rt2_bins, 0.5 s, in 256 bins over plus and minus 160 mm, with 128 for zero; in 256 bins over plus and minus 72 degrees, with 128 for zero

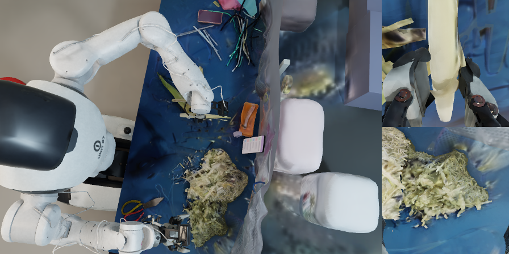R 455 -244 221, 82 12 -57, 14 -99 -1, 120. L 426 263 82, 4 1 -100, 11 -99 0, 26. Camera 428 -72 1315, -3 22 -98, 99 16 0

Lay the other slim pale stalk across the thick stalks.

0 128 128 128 128 128 128 0 91 212 128 129 122 134 255
